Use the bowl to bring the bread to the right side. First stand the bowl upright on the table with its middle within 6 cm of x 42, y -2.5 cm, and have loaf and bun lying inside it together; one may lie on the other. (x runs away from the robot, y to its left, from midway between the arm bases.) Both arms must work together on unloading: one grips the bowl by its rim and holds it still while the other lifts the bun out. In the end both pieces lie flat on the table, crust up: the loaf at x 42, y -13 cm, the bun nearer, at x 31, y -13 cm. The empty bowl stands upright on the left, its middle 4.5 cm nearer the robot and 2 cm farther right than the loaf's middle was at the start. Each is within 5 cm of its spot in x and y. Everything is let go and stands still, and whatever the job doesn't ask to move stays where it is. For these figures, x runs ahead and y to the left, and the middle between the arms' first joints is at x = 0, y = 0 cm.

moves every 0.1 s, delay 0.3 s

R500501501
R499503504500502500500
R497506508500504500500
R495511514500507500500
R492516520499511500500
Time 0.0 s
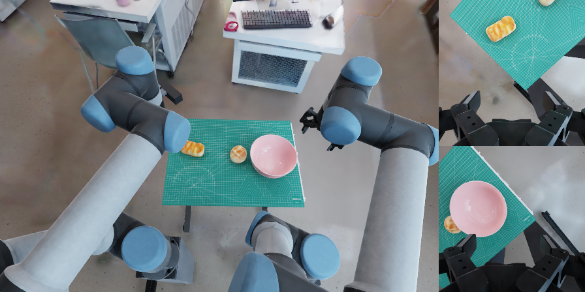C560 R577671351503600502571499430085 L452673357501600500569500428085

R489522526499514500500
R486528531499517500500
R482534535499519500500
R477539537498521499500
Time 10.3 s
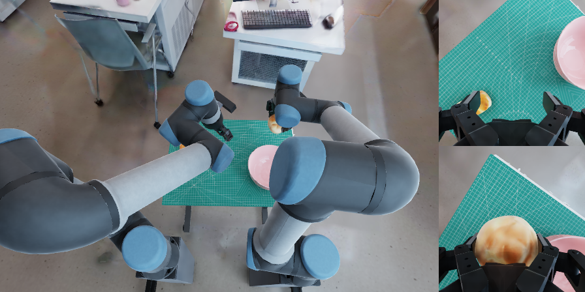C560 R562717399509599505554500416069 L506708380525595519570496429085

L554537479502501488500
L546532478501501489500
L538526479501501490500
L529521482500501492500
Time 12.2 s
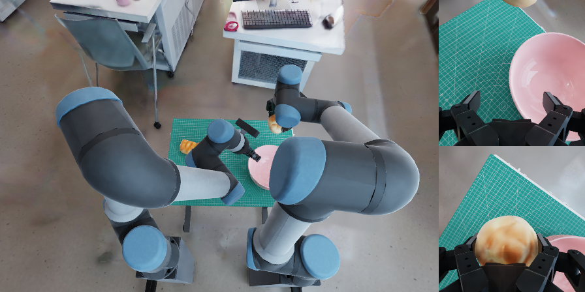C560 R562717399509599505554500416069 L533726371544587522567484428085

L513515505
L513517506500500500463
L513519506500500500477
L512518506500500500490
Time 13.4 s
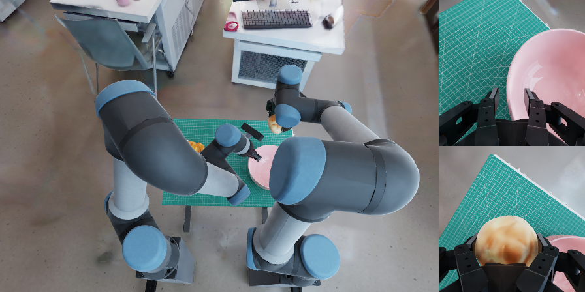C560 R562717399509599505554500416069 L539738373544587522567484428036

L504505502501500500464
L503503502500500500464
L502501501
L502500501500500499477
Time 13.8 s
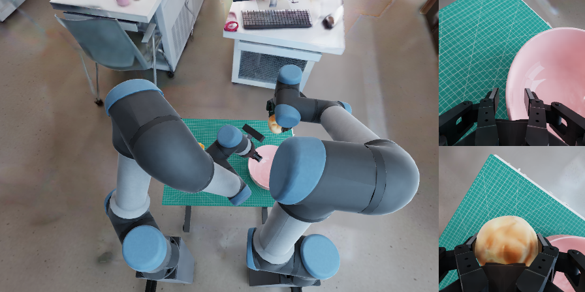C560 R562717399509599505554500416069 L541740374544587522567485428029

L501500501500500499490
L501492501500500500491
L500484501500500500491
L500478501500500500492
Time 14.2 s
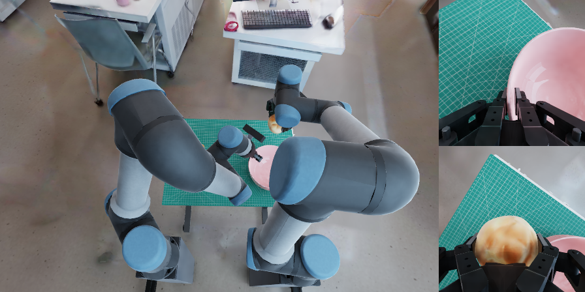C560 R562717399509599505554500416069 L541740374544587522567484427008

L500474501
L500478501
L500484501
L500489501
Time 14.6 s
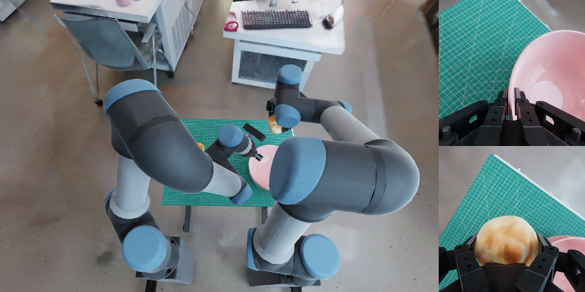C560 R562717399509599505554500416069 L541737374544587522567484427007

L501493501
L501494502
L501495502
L501496502
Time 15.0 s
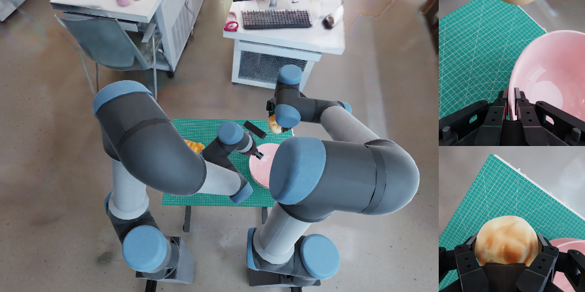C560 R562717399509599505554500416069 L541734374544587522567484427007

L501497501
hold
hold
hold
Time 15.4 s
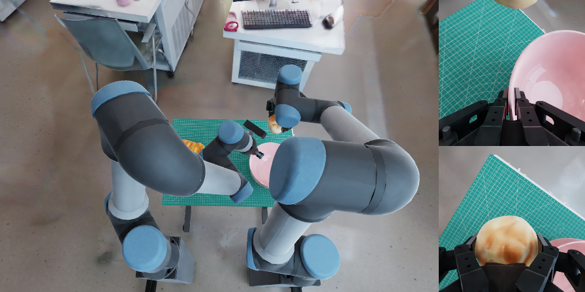C560 R562717399509599505554500416069 L541733374544587522567484427007

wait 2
L491501506
L470502520
L442502538499500501493
L412502552
L392502558
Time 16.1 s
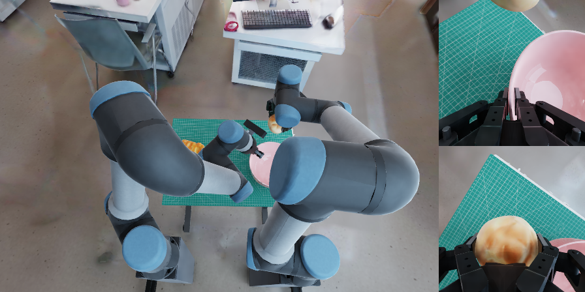C560 R562717399509599505554500416069 L539733376544587522567484427007

L411500545
L413499539
L431499528501500499493
L451499519
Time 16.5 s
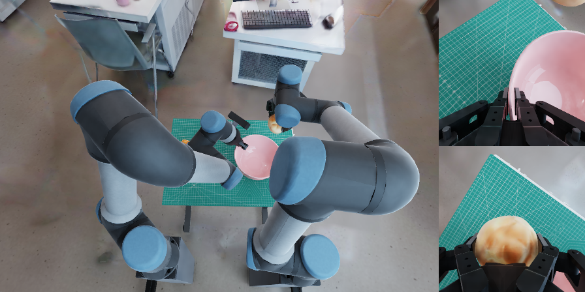C560 R562717399509599505554500416069 L520733387543587522567485428007

L469499511
L483500505
L492500501
L496501500
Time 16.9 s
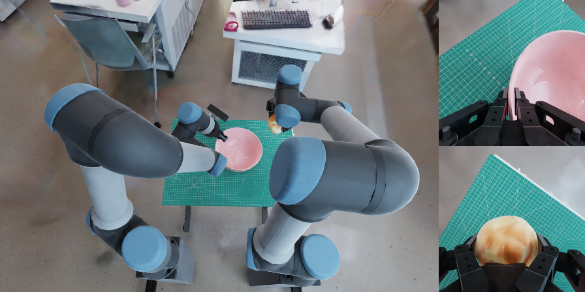C560 R562717399509599505554500416069 L504733394544587522567485428007

hold
hold
hold
hold
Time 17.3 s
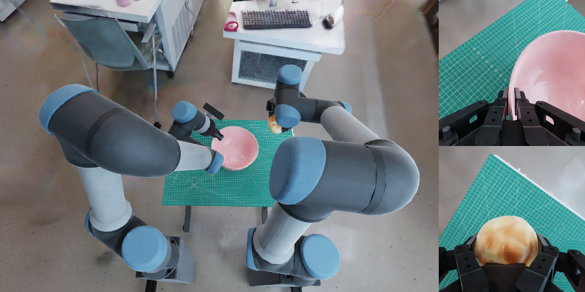C560 R562717399509599505554500416069 L502733394544587523567485427007

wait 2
L501506500
L501512500
L501518500
L501518499
L501518499
L500516499
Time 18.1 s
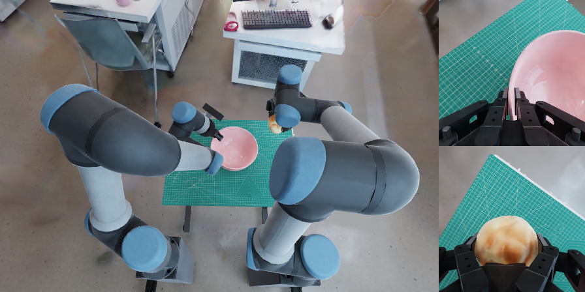C560 R562717399509599505554500416069 L502734394544587523567485427007

L500512499499500500529
L500508500499500500529
L501505500499500500529
L500503500499500501529
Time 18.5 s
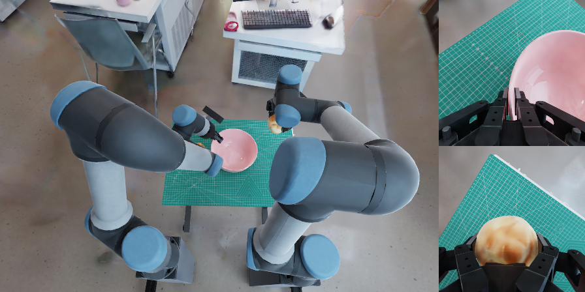C560 R562717399509599505554500416069 L502738394544587523567485427007

L494490497500500501519
L488477494500500501505
L475462492500500500540
L464451491500500500540
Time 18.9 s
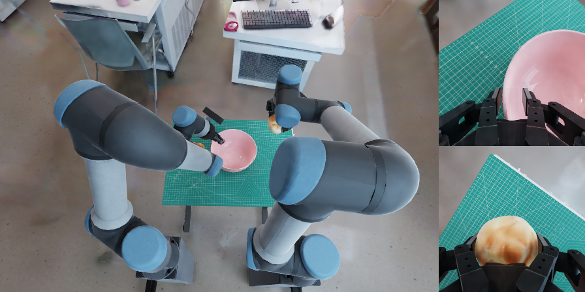C560 R562717399509599505554500416069 L502739394544587522567484427036

L461453492500500500540
L461457493500500500540
L471470495500500500537
L481481497500500500523
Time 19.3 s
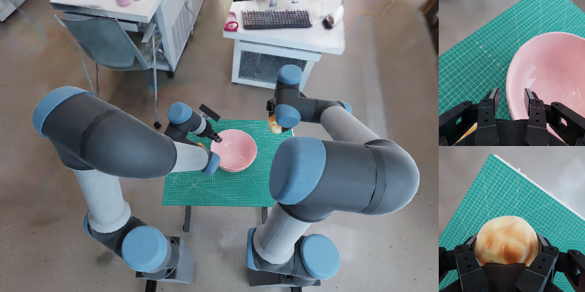C560 R562717399509599505554500416069 L496730392544587522567484427048

L489490498500500500510
L494495499500500500509
L497497499
L498498499
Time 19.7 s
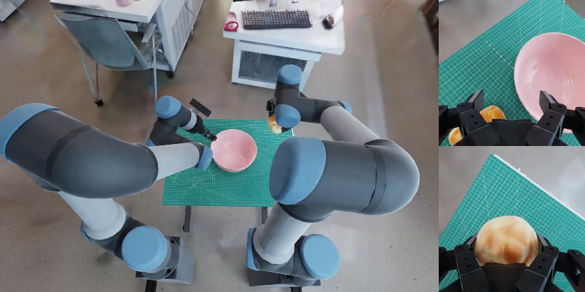C560 R562717399509599505554500416069 L490723391544587522567484427083

hold
hold
hold
hold
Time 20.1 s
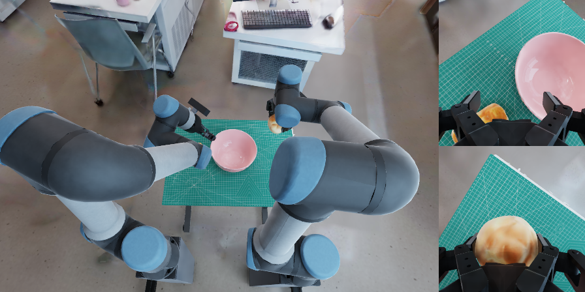C560 R562717399509599505554500416069 L489722391544587522567484427085

hold
L500502500500501501500
L499504501501504503500
L496508501502508506500
L493512502503513510500
L490516502504518513500
L487520502504523516500
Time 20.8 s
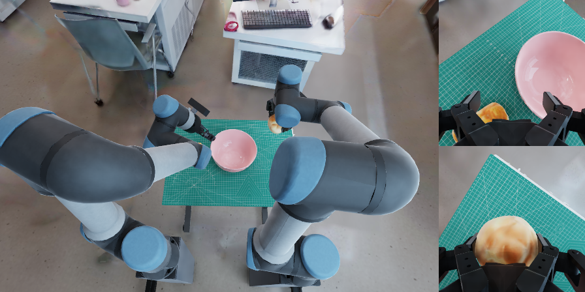C560 R562717399509599505554500416069 L489723391544587522566485426085

L485523501505528519500
L482524501504532521500
L480525500504536522500
L478525499502539523500
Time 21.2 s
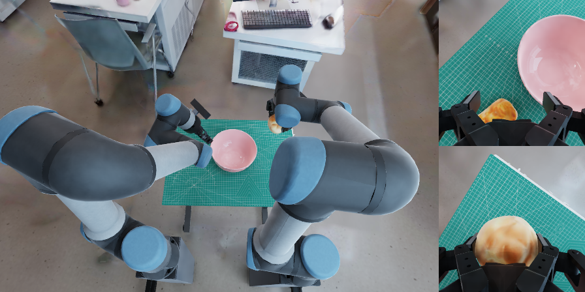C560 R562717399509599505554500416069 L486727391537591518555495417085

L477524498501540523500
L476522498500541522500
L476520497498540521500
L477518497497539519500
